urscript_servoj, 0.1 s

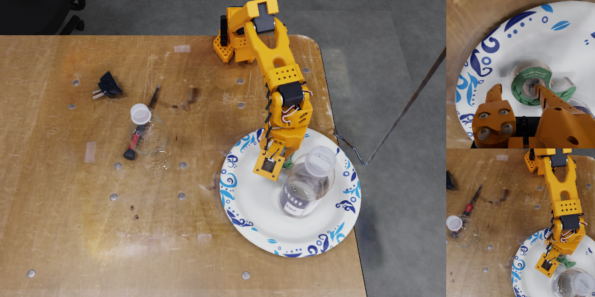R joints -15 37 -30 75 -129, 262 65 30, 12 4 -99, 45 89 9, 35. Camera 545 -36 601, -45 0 -89, 0 100 0
servoj([-0.2653, 0.6501, -0.5232, 1.3157, -2.2551])
rq_move(176)

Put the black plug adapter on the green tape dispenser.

servoj([-0.2651, 0.5772, -0.5184, 1.3470, -2.2554])
rq_move(175)
